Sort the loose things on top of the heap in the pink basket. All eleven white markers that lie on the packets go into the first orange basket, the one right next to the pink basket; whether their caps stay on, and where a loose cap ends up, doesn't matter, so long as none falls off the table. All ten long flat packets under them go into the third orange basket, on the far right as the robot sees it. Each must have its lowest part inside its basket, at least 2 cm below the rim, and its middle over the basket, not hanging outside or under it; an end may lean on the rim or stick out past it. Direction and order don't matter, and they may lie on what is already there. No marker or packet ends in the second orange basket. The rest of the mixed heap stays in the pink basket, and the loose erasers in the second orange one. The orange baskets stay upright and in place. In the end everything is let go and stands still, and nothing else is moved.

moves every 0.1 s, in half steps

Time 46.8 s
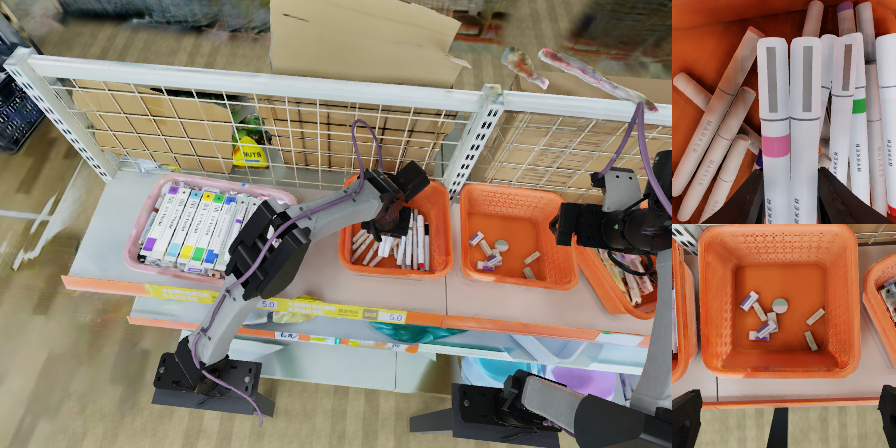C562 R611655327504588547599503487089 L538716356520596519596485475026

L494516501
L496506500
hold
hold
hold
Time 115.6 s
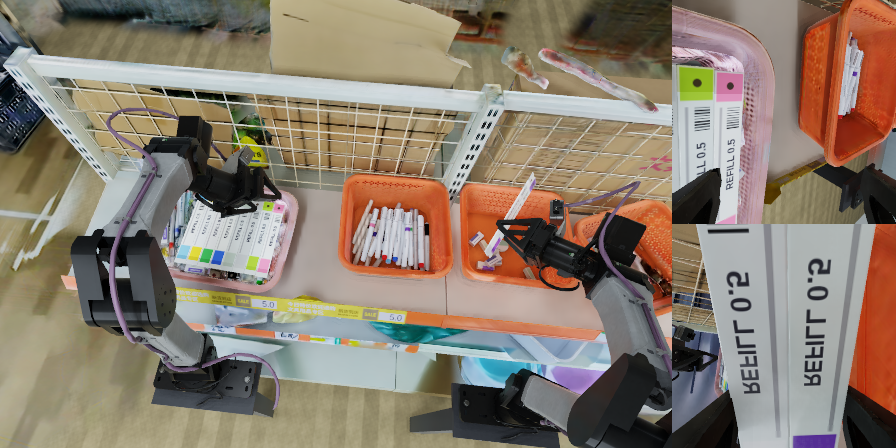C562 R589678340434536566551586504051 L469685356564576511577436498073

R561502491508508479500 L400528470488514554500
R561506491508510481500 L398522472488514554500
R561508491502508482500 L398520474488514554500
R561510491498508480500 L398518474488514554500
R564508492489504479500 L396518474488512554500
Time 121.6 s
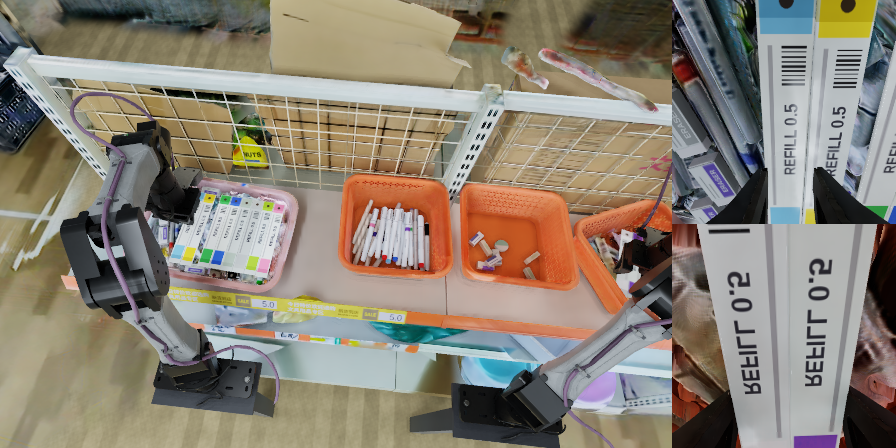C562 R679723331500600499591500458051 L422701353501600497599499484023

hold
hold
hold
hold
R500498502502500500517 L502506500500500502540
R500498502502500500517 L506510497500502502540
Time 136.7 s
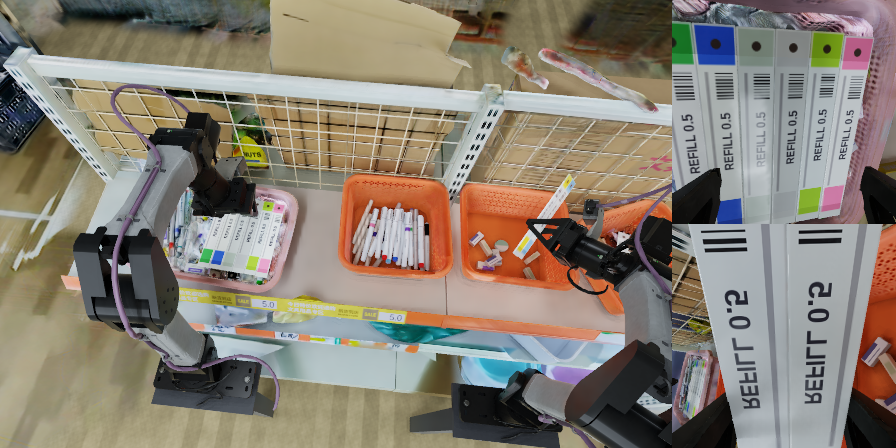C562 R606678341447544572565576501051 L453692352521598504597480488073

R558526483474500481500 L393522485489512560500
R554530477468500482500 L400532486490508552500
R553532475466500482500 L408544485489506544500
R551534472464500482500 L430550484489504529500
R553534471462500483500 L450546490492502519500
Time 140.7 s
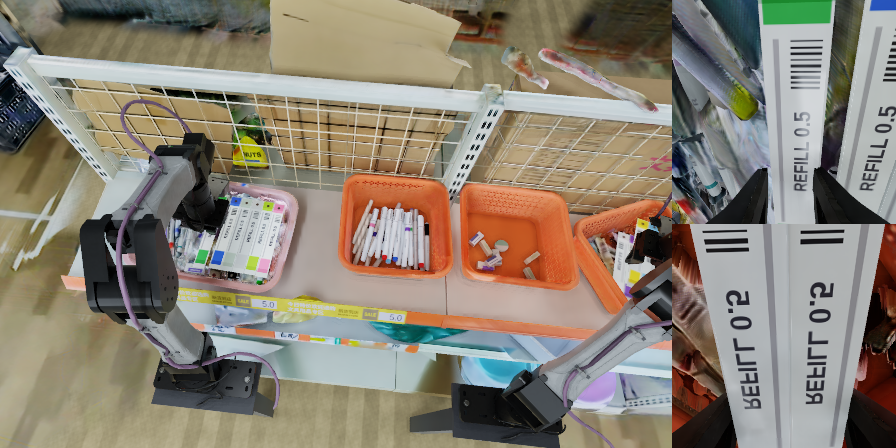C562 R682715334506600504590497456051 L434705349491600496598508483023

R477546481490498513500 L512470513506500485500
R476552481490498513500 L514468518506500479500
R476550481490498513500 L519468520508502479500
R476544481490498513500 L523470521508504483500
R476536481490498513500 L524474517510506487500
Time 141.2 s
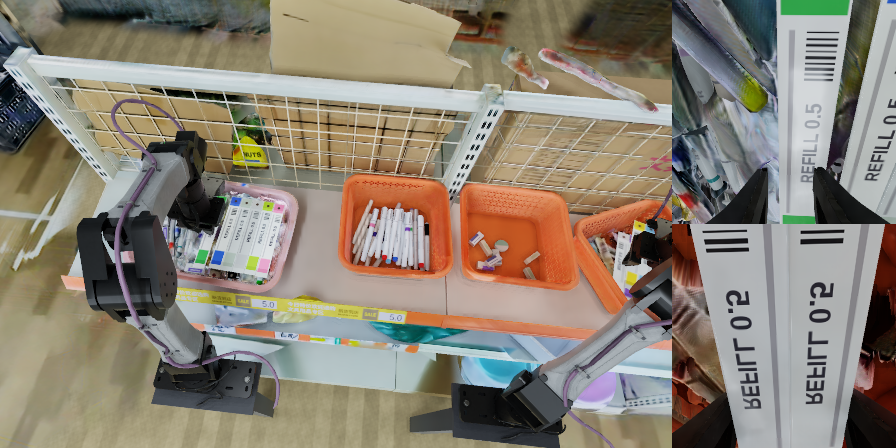C562 R682718334505600504590497456051 L433704348496600493599503485023

R476534481490498513500 L522474517511506489500
R476534481490498513500 L521474520511506489500
R476534481490498513500 L519474520511506491500
R476530481490500513500 L516476518511504493500
R480518484493500509500 L511482511507504495500
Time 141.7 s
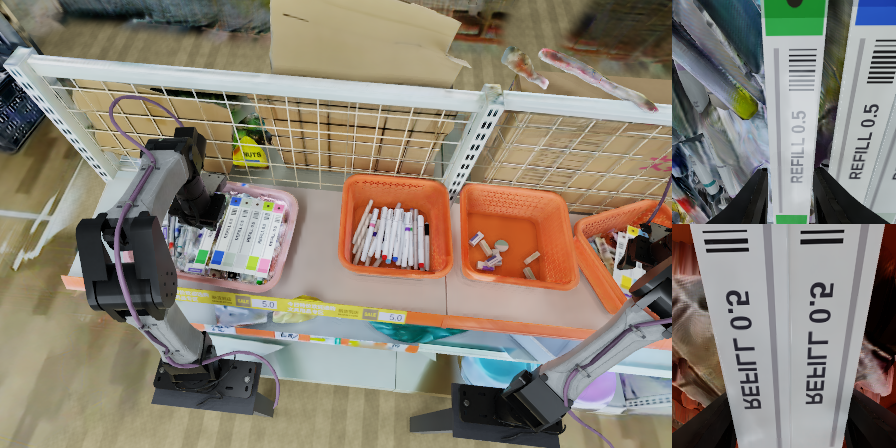C562 R680722332501600501590499457051 L435703350499600496599500484023

R489504491497500504500 L507486505506502497500
R496498497 L502488504
R500494500 L500490504
R502492502 L500494502
R502494502
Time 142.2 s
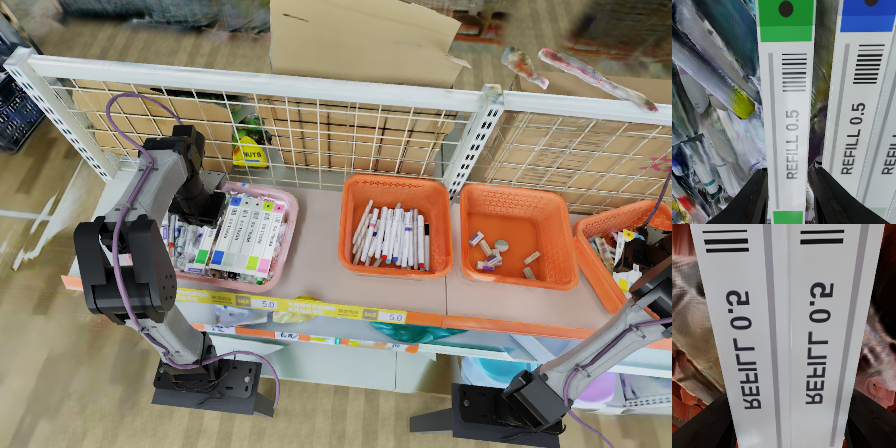C562 R679723331499600499590500457051 L436701351501600498599499483023

R502494502
R502494502
R502494502
R502494502
R502494502
R502494502
R502494502 L498500500500500500540
R502494502 L498500500500500500540
R502494502 L500500500500500500533
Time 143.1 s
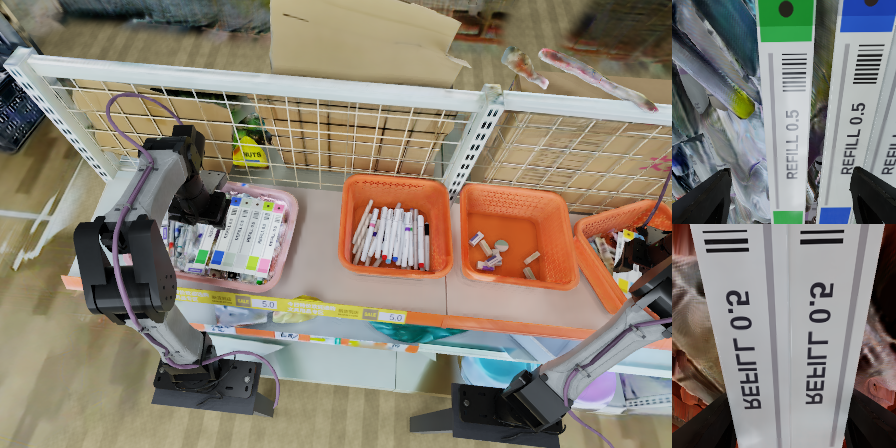C562 R679723331499600499590500457051 L436701351500600498599499483065

R502494502 L500500500500500500512
R502494502 L500500500500500500506
R502494502
R502494502
R500496502
R502496502 L494498499501500510500
L490498497502498520500
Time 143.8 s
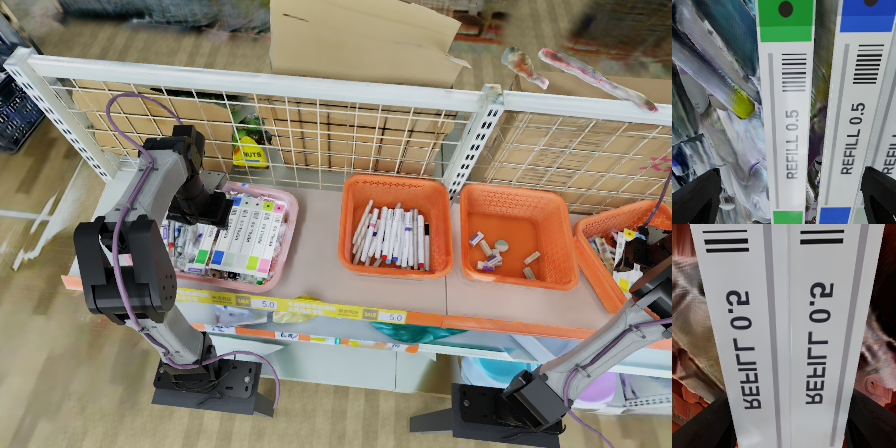C562 R679722331500600499590500457051 L436701351499600498599500483074

L490506499502498518500
L492514499502498514500
L490524497501496508500
L491524495499496506500
L494524497
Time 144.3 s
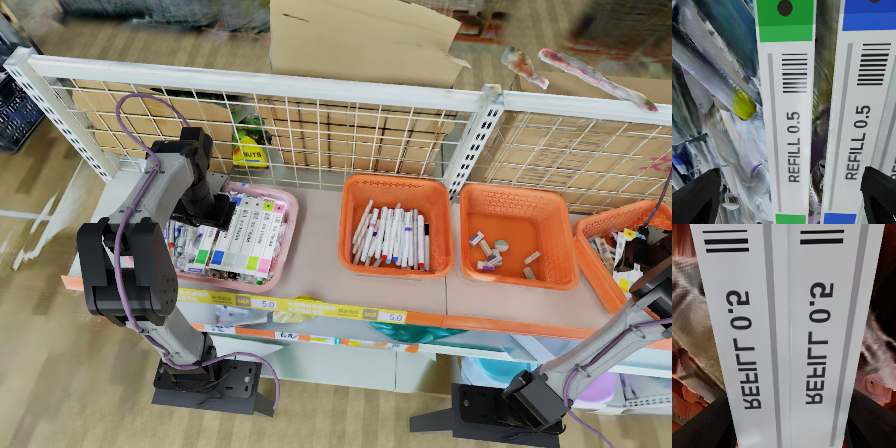C562 R679722331500600499590500457051 L436702351494600499598506482074

L496524498
L496524498
L496522497
L494520499
L496520497
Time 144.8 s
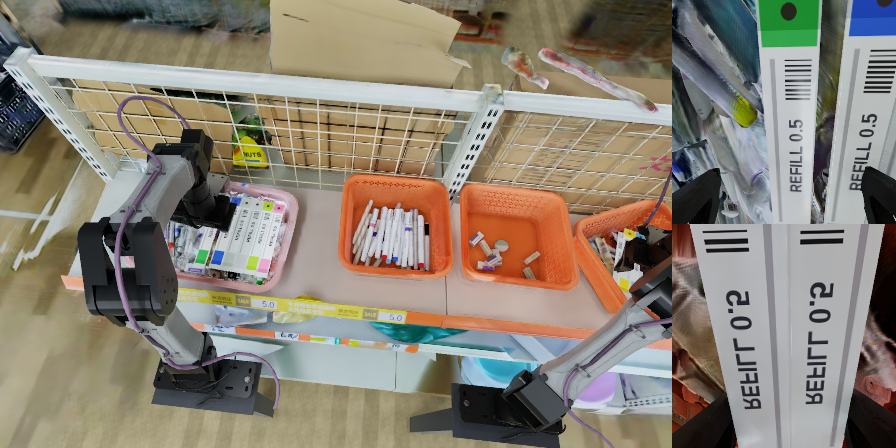C562 R679722332500600499590500457051 L435703351493600500598507482074

L496518497
L495516495
L495516495
L495516495
L497514494
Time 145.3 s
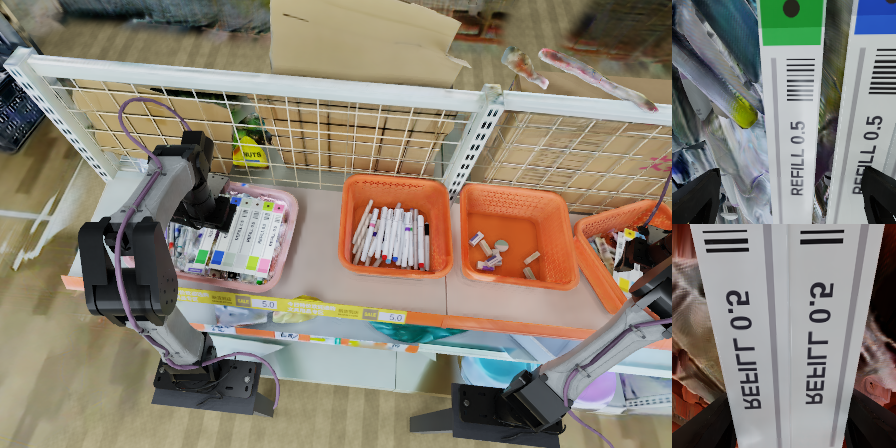C562 R679722332500600500590500457051 L435704351493600500598507483074

L498510496
L498508498
L498506500
L500506500
L500506500
L500506498
L500506498
L500504498
L500504498
L500504498
L500504498
L500504500
R500500500500500500517 L500504500498500500491
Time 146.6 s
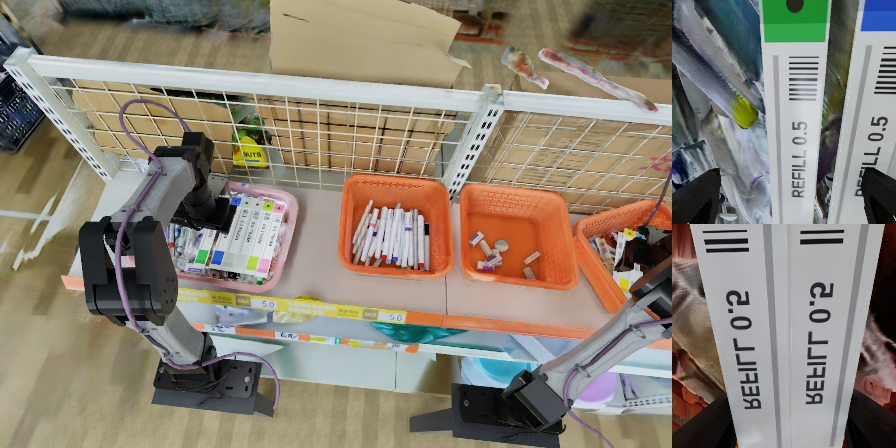C562 R679722332500600500590500457053 L435705350493600500598507484072

R500500500500500502517 L498504500498500500491
R500500500500500502512 L496504500500500500494
L494502499
R496502498 L494502499
R496504497 L494502499
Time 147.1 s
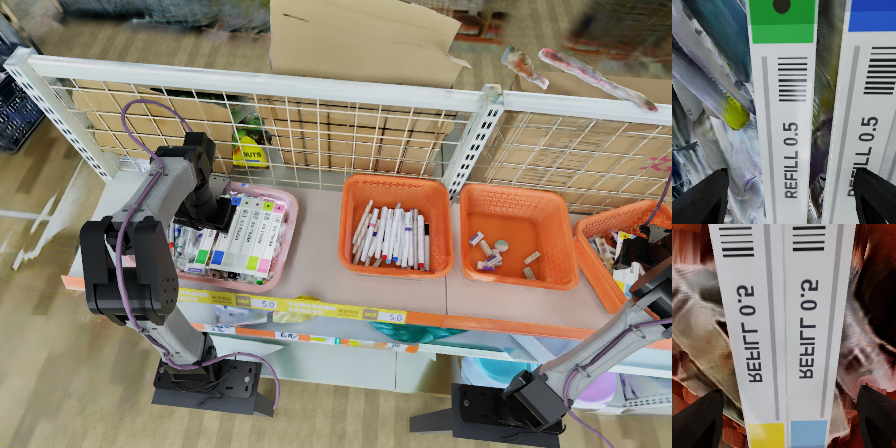C562 R680722332500600500590500457067 L436705350493600499598507483065

R496504497 L494504499498500502490
R498504496 L494504499498500502490
R498504498 L492504499498500502485
R498504500 L490504497498500504490
R498504500 L490504497498500504485
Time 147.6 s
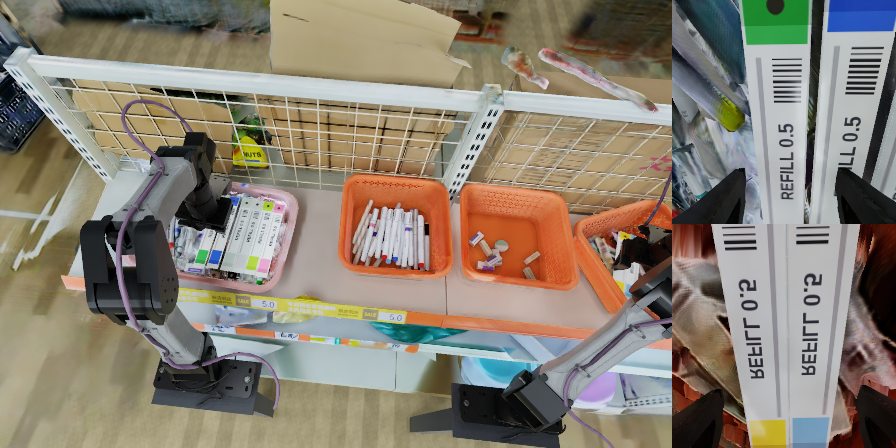C562 R679722332500600499590500457067 L436705350494600499598505483045

L490504497498500504489
R500504500 L490504497498500504484
L490506497498500504490
R498504500 L490504499500500504495
R498504500 L490504497
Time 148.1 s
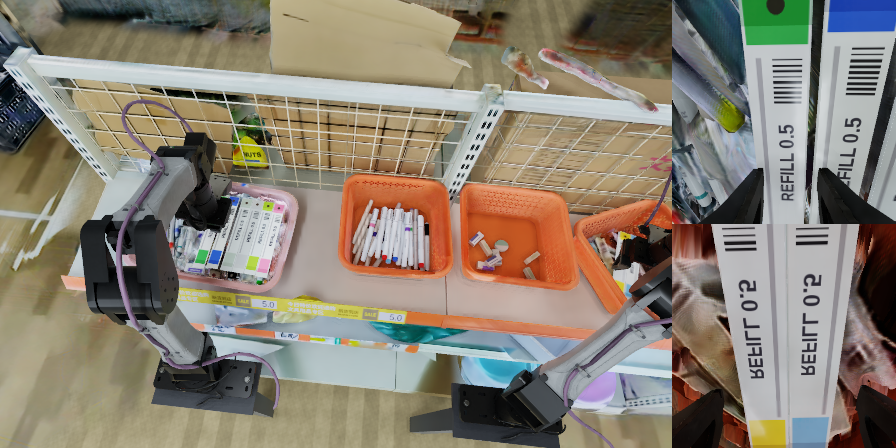C562 R680722332500600499590500457067 L436705350494600499598505483028

R498504500 L492496497
R500504500 L492490497
R500504500 L494484497
L494478499
L494476501
L500472498499498492500
L506470499498498480500
L512470501500500480500
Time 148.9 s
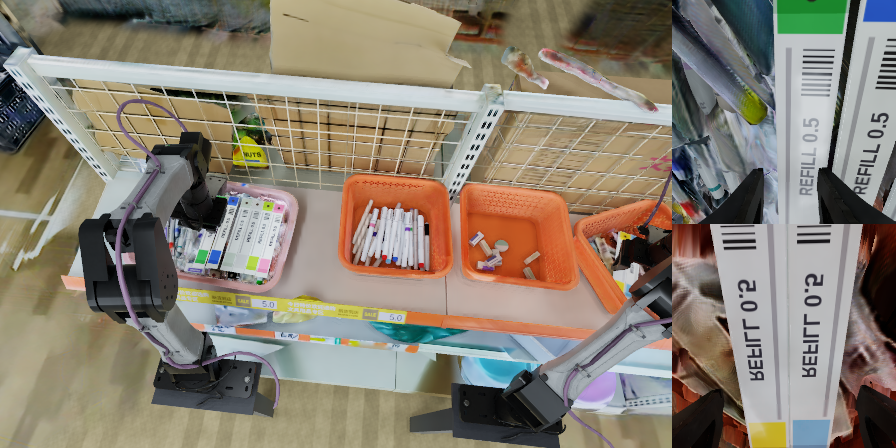C562 R679722332499600499590500457067 L433705350493600497599507486028

L520470502502502482500
L527472503504504483500
L525472505504504485500
L523472507506504487500
L523472507506504487500
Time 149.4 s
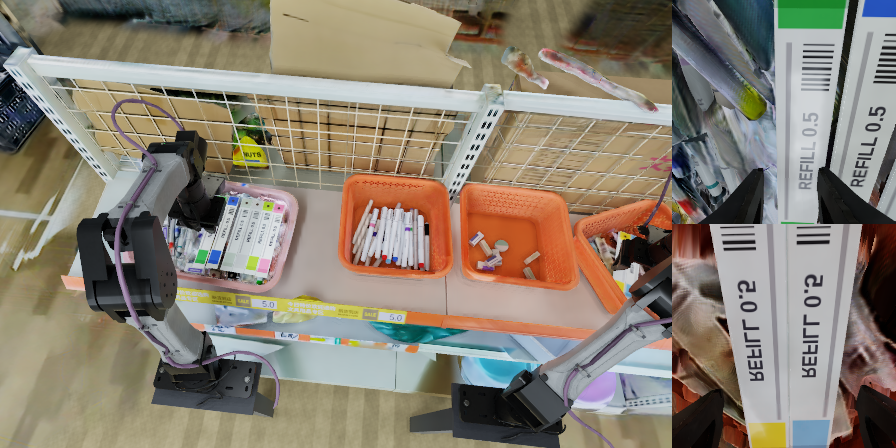C562 R679722332500600499590500457067 L434704350496600496599503485028

L519476506505504489500
L514480502505502493500
L510484501
L506488499
L502492500
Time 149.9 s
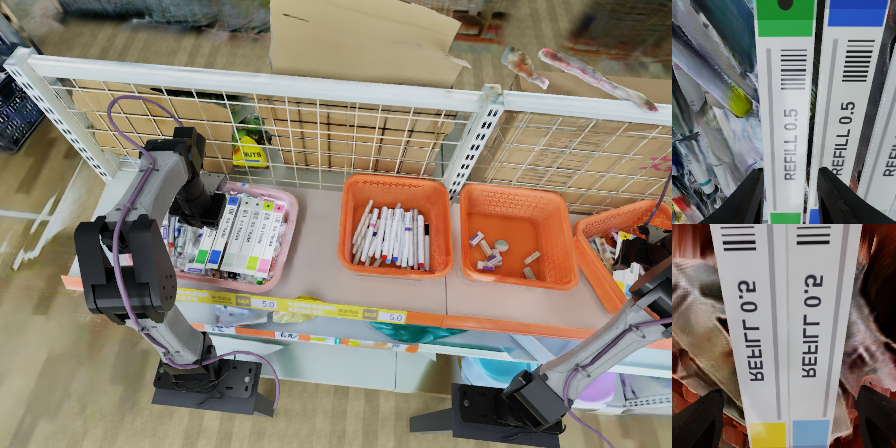C562 R679722332500600499590500457067 L436702350501600497599499485028

hold
hold
hold
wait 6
L498502500500500500535
L498502500500500500535
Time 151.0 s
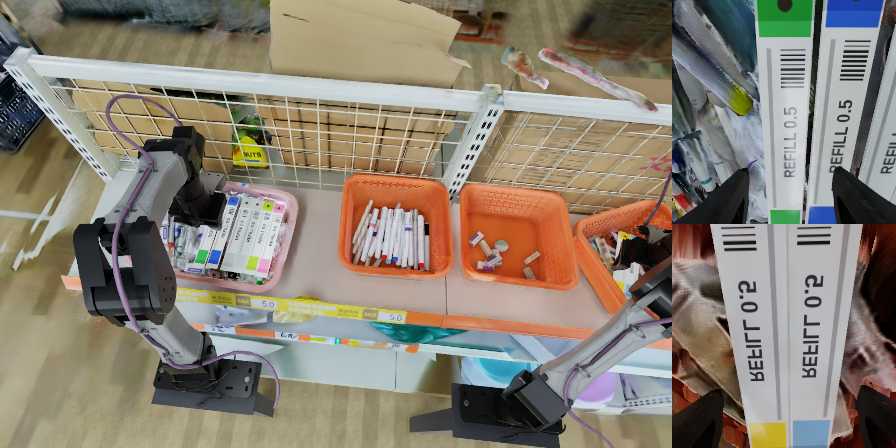C562 R679722332499600499590500457067 L436701350501600498599499485053

L500502500500500500519
hold
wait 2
L494498503501502510500
L488498501502502520500
L488504501502502518500
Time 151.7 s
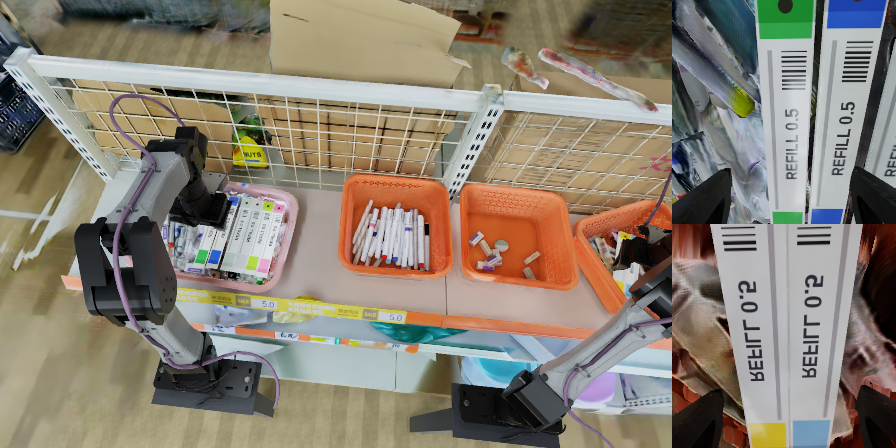C562 R679722332499600499590500457067 L436702350497600498599503483062

L490510501501498512500
L490514503501498508500
L492510503503498506500
L494514503
L494516503
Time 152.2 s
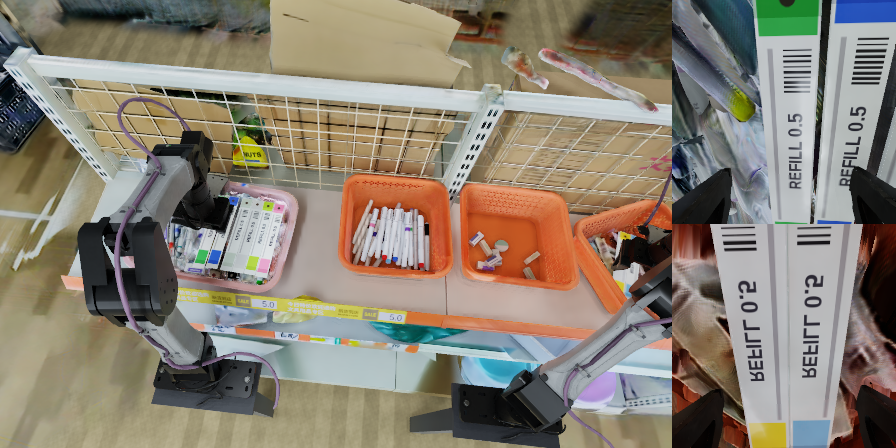C562 R679722332499600499590500457067 L435704350493600499598506482062

L497512504
L497508504
L497508504
L496508502
L496506502
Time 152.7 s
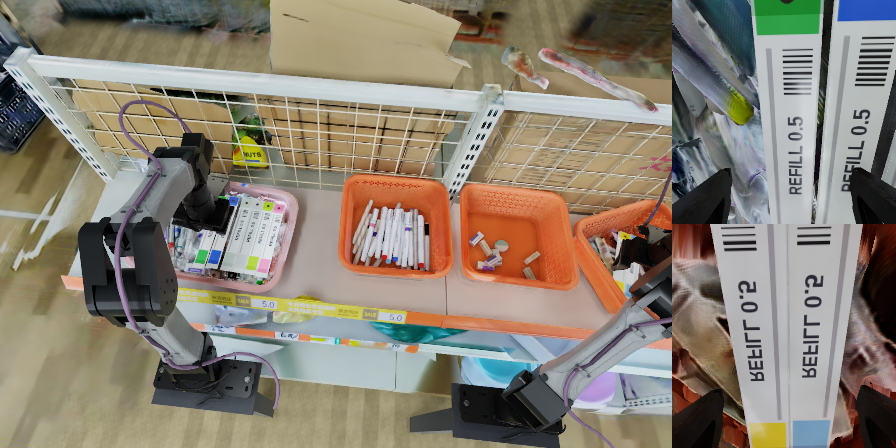C562 R679722332499600499590500457067 L435705350493600499598507483062

L496506502
L496506502
L496506502
L496506502
L496506502
L496506502
L496506502
L496506502
L496506502
L496506502
L496506502
L496506502498500502492
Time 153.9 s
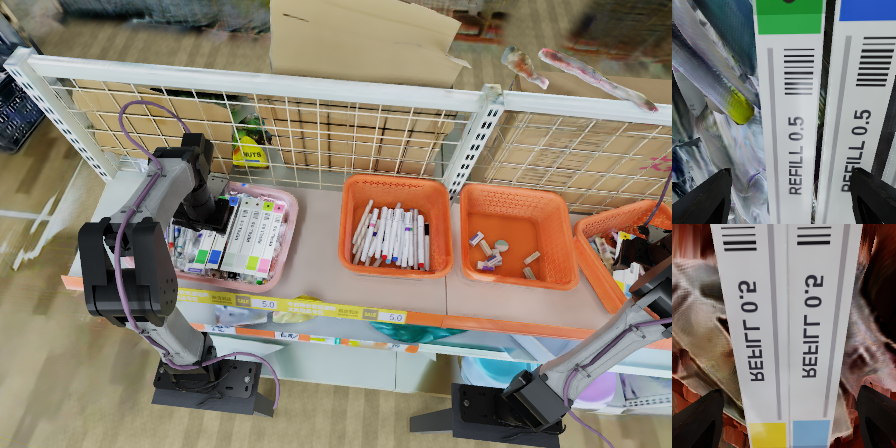C562 R679722332499600499590500457067 L435705350493600499598507483061

L496504502498500502492
L496506502498500502487
L494506501498498502491
L494506501498500500487
L494506499498500500491
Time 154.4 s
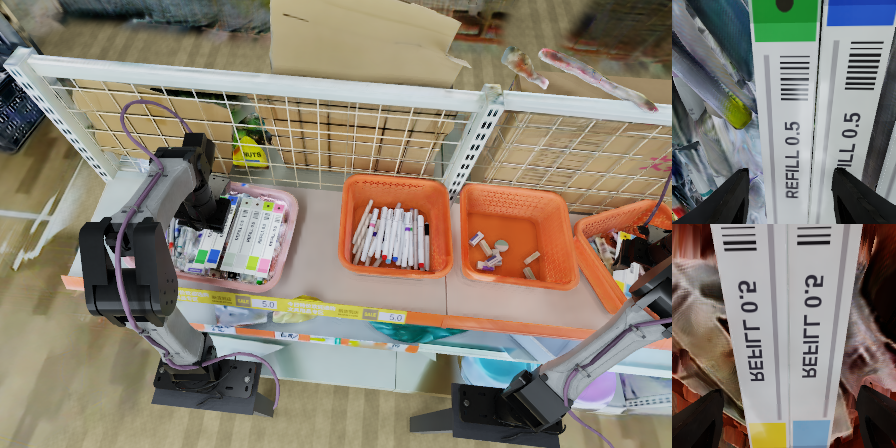C562 R679722332499600499590500457067 L436705350493600500598507483041

L496506498496500500487
L496506497496500500491
L496506497496500500487
L496506497496500500491
L496506497496500500495
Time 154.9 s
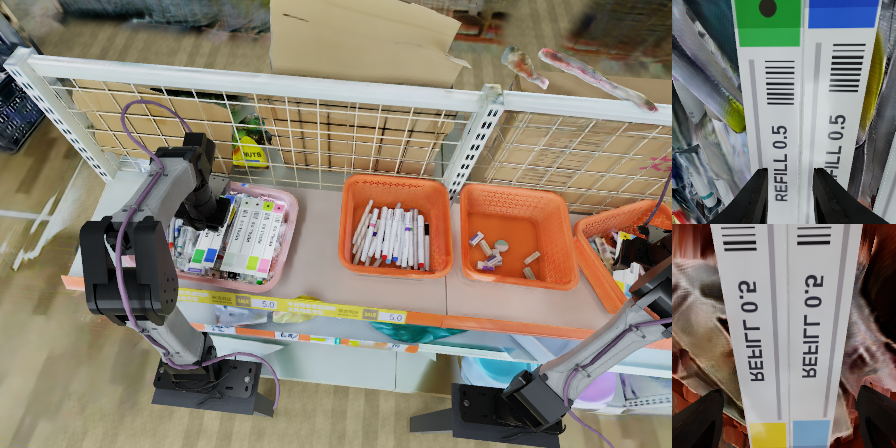C562 R679722332499600499590500457067 L435705351493600500598507483023

L495506495
L498498496
L498492496
L498486496
L498480496
L500476496
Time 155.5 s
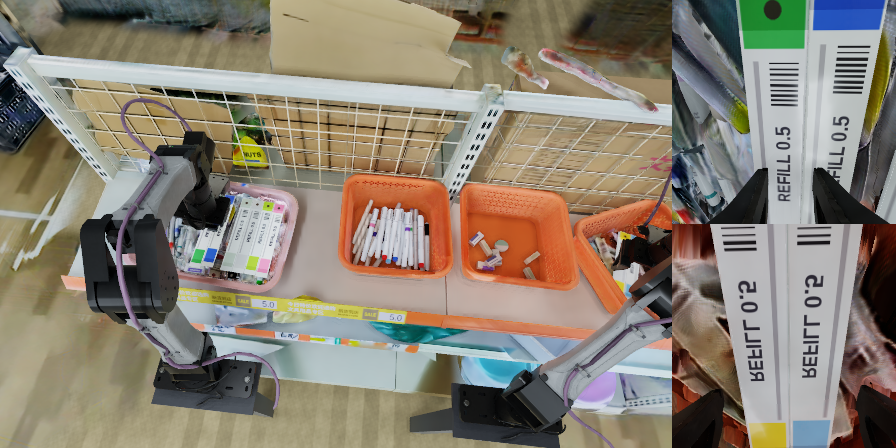C562 R679722332499600499590500457067 L435705351492600499598508484023

L504472498499500490500
L510468497497500478500
L514470496497500476500
L522472495500502480500
L528474495500506482500
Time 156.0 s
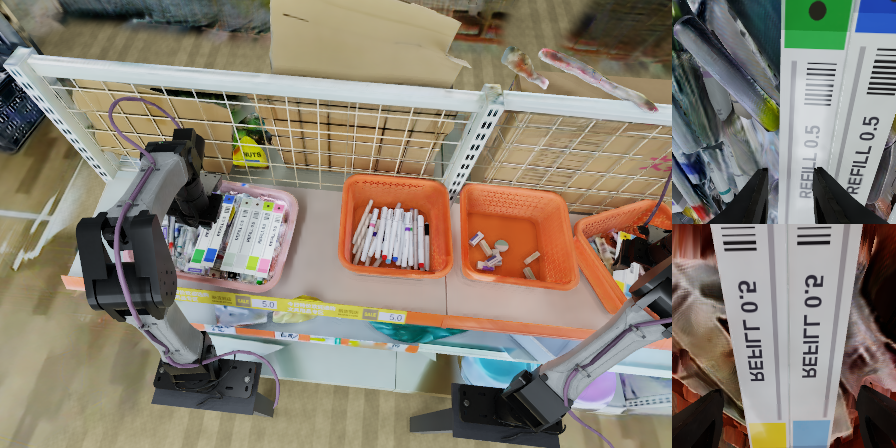C562 R679722332499600499590500457067 L432704351494600498599506487023

L528474495500506484500
L528474495500506486500
L526474495501506488500
L522478497501504490500
L516484496501504492500
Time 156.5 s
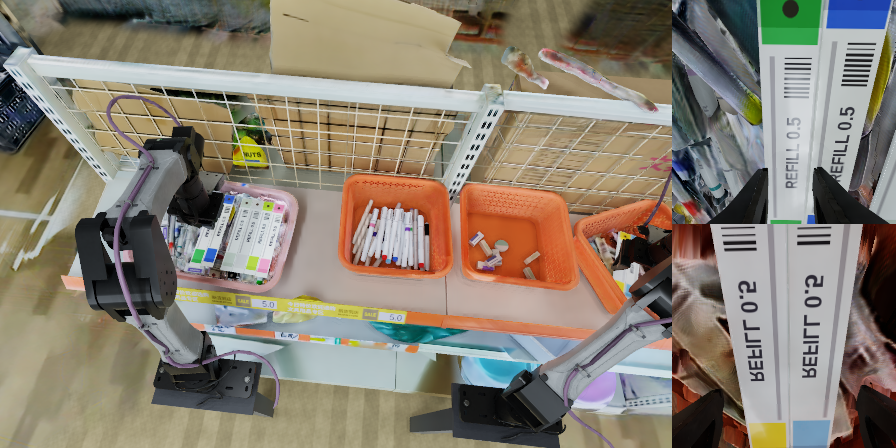C562 R679722332499600499590500457067 L434703351499600497599501485023

L510488497
L506490499
L502490502
L500492502
L498496502
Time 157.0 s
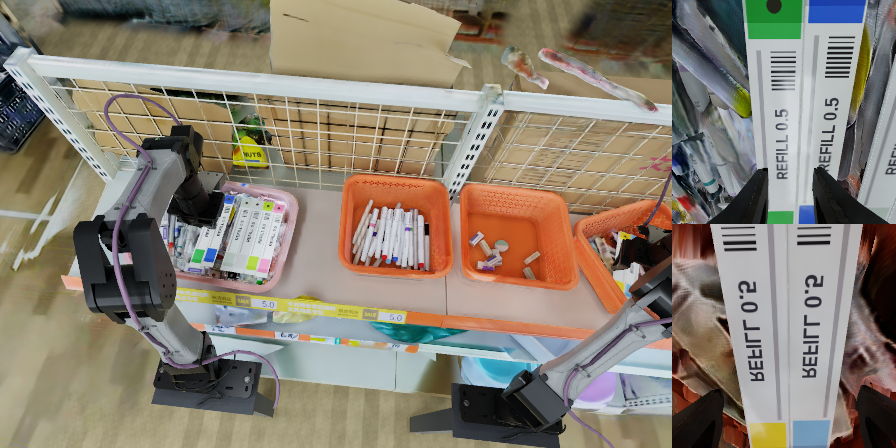C562 R679722332499600499590500457067 L435701350501600497599499485023

hold
hold
hold
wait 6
L498504502500500502540
L498508502500502502540
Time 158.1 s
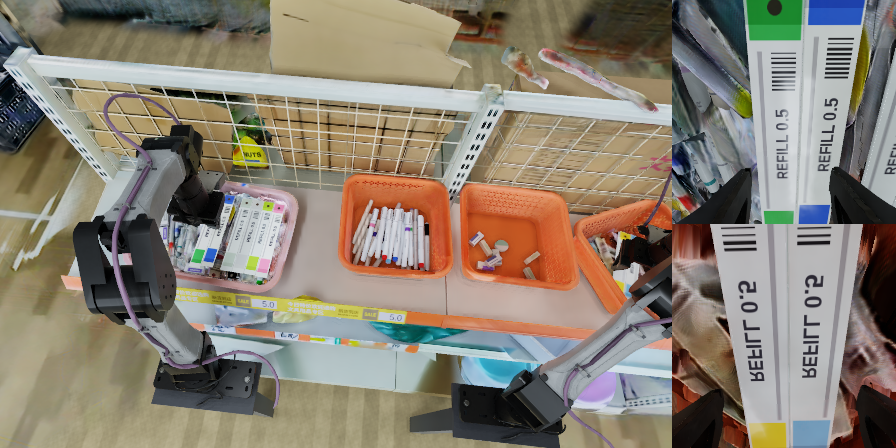C562 R679722332499600499590500457067 L435701351501600498599499484051

L498508502500502500533
L500508500500502500512
R500472500502500498500 L500518498498502500507
R500446500506500497500 L502528496
R500420500507500495500 L501536494
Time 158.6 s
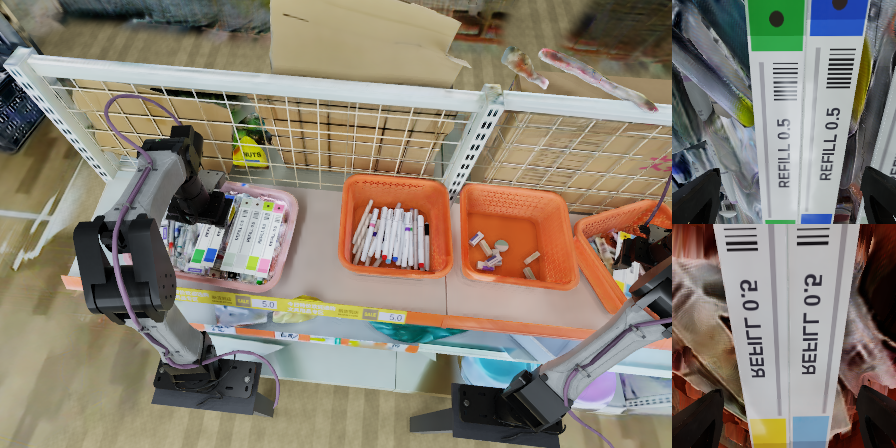C562 R679721332499600499590501457067 L435702351501600499599499484074

R498400500509500495500 L501538494
R498384500513500492500 L500532496
R498376500513500492500 L500526498
R496380497513500492500 L500522496
R495388493511500495500 L501520494
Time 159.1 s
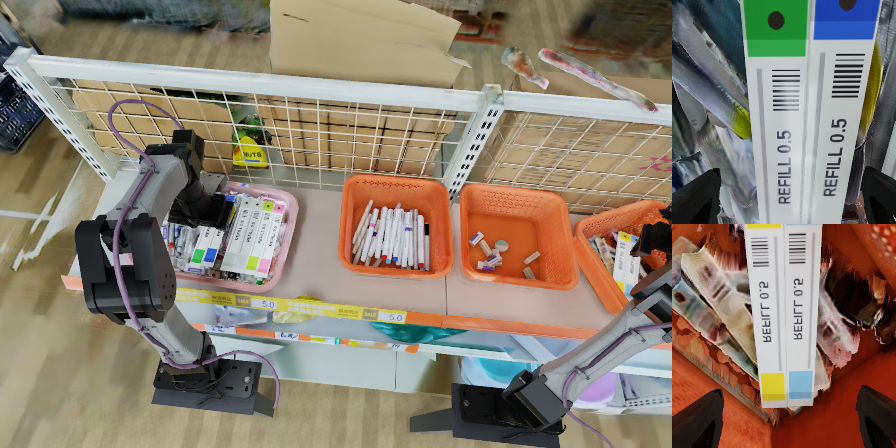C562 R681704334503600506590500457067 L435705352501600501599499484074

R491418489508500497500 L501520492494500499500
R491444489 L501518492494500499500
R491464489 L501518492494500499500
R493470491 L501516492494500501500
R497470494 L499510494
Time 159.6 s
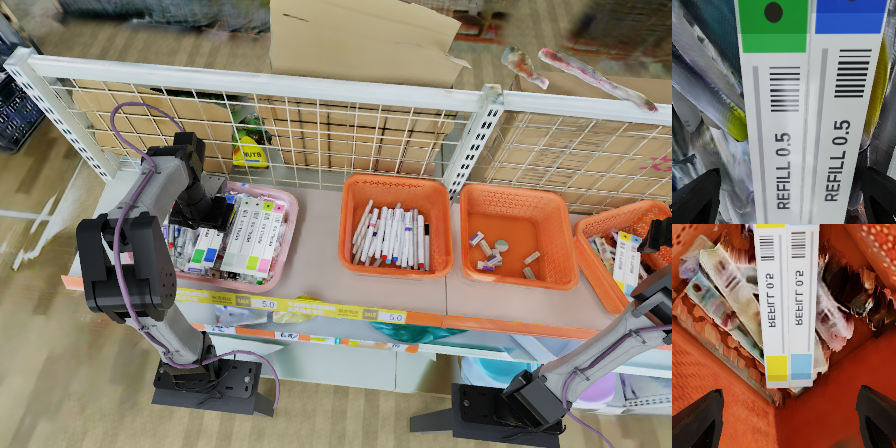C562 R680699333502600507590501457067 L435706351501600499599499484074

R500470496 L500506496496500500472
R500472498503498496500 L500506496496500500472
R500478498 L500506496496500498484
R502488500 L500506496498500498495
L502506496498500500495
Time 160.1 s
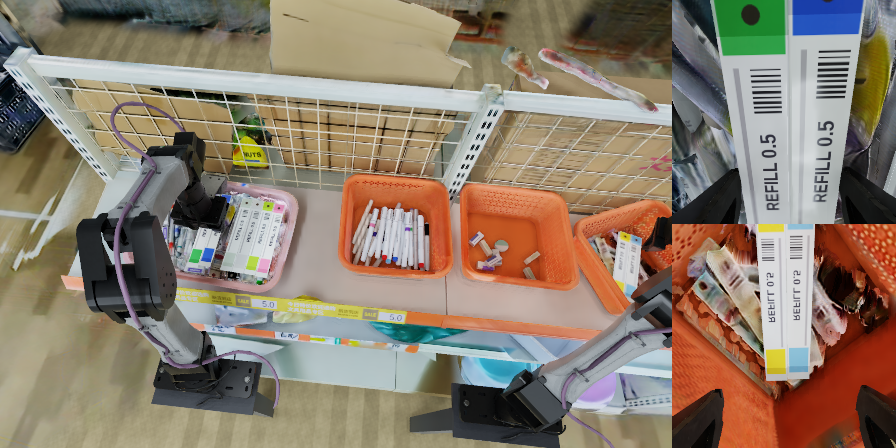C562 R679695332504600509590500457067 L435706351500600499599499484051

R500504500 L502506498498502500495
R500506500 L502486496498500500505
R500506500 L500472496
R500506500 L500462496
R500506500 L500454496
R500506500 L500448500
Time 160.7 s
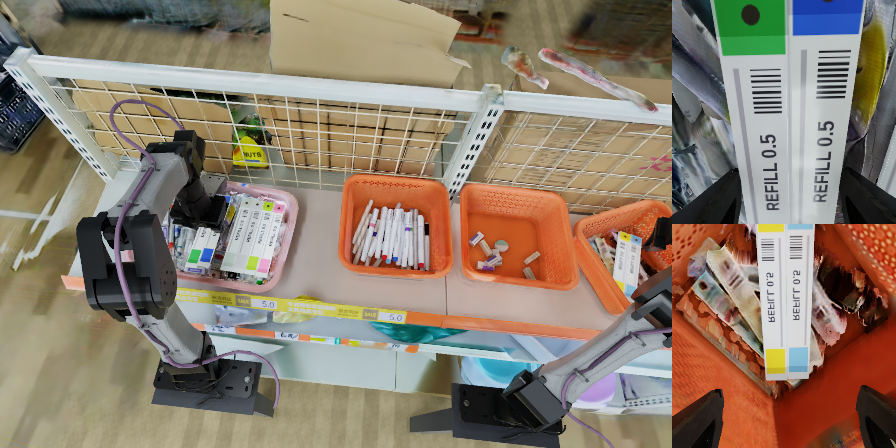C562 R679695332504600509591500457067 L435704350501600496599499484051

R500504500 L500448504
R500504500 L500452504
R500504500 L500454504
R500504500 L498452504
R500504500 L498452504506500501500
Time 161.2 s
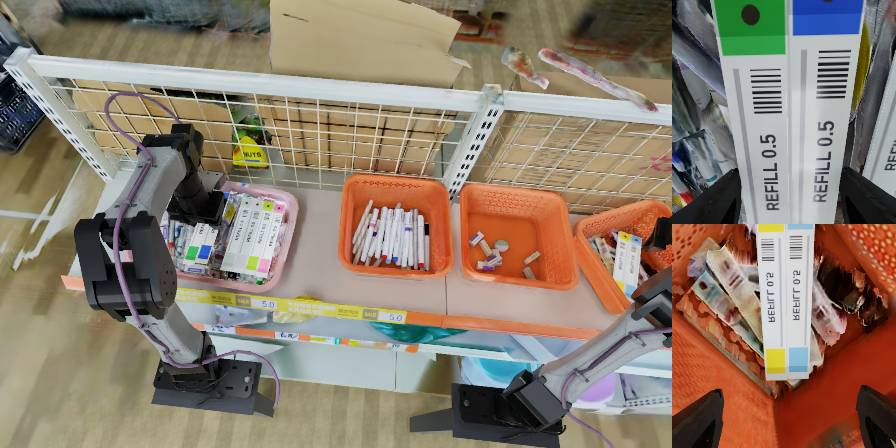C562 R679695332504600509591500457067 L435700350501600495599499484051

R500504500 L498456504506500501500
R500504500 L500464504506500499500
R500504500 L500468504506500499500
R500504500 L501470506508500499500
R500504500 L501470506508500501500
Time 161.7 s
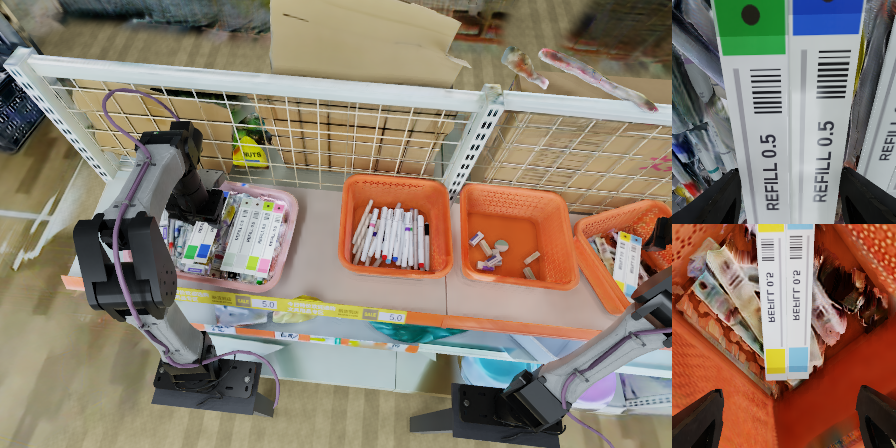C562 R679695332504600509591500457067 L435699350501600494599498484051

R500504500 L499472508508500501500
L499474506508500501500
L498480504506500501500
L500484500
L500486500
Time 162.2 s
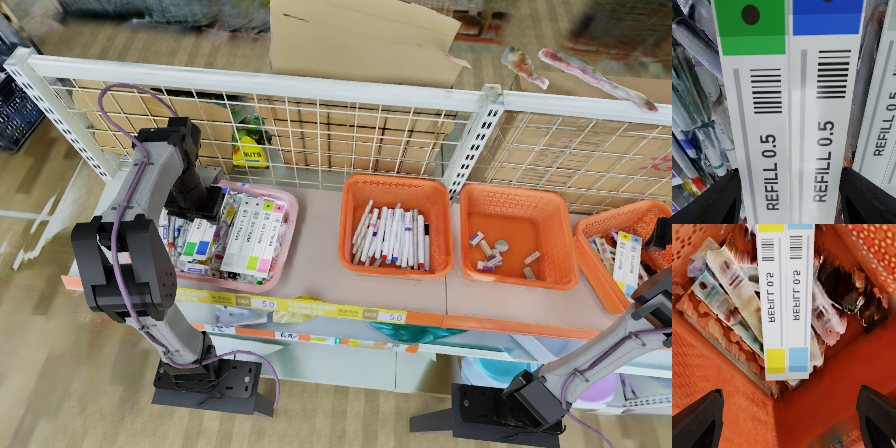C562 R679695332504600509591500457067 L435696351501600497599499484051

L500492500
hold
hold
hold
hold
R472498503509500509514 L528496501500496486500
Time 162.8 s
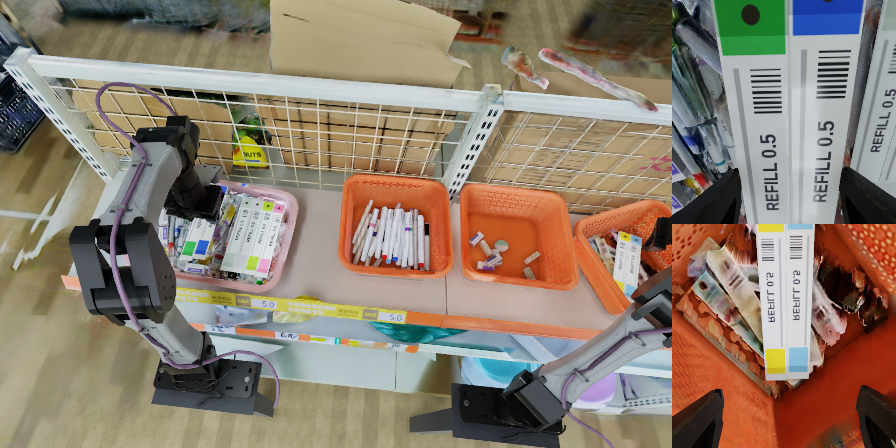C562 R679695332504600509591500457070 L435695351501600498599499484051

R446494505518498516514 L557490501501494472500
R420482508529496523508 L581484500501490460500
R415452516541496521500 L597480500502488451500
R416434524549496518500 L602478498502486447500
R415436527549496520500 L606476497501484443500
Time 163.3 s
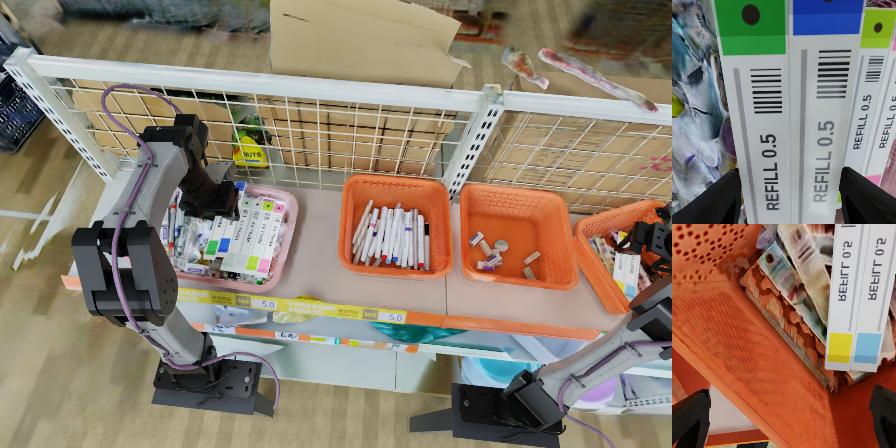C562 R664696331487597521589520460080 L449692351522598499597478487051

R412448525547496522500 L607476499501484441500
R410454525547496524500 L609480499499482442500
R408454525547494524500 L609482501499484442500
R409448527549494524500 L609480503501484441500
R411446529549494522500 L607476505501484439500
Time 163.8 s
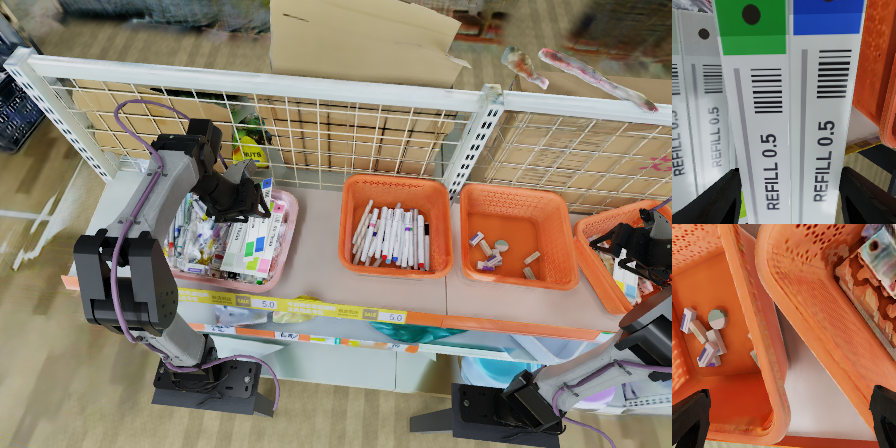C562 R646693332470587540584544467080 L467689349550586502586450494051

R409446529549494524500 L608474507503482439500
R407446529549494524500 L608472511503484439500
R405446530550494526500 L608470511503484439500
R403446528550494526500 L607468515503488439500
R405444528550496526500 L605466517501492441500
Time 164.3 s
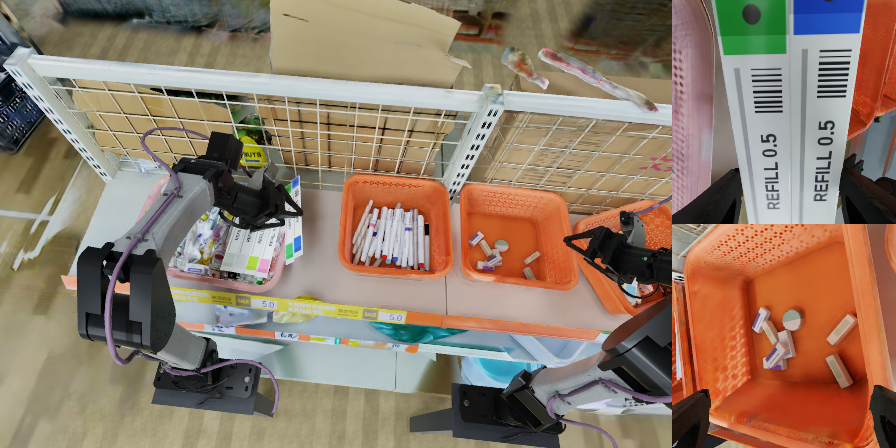C562 R628689334456569557576563481080 L486686348574567506567426502051

R406444525550496528500 L605464517499502446500
R407442527550496528500 L605464517500510450500
R408444525544494529500 L604470514498516452500
R408446525538492530500 L602482510492520453500
R410446523526488531500 L599490506490522455500
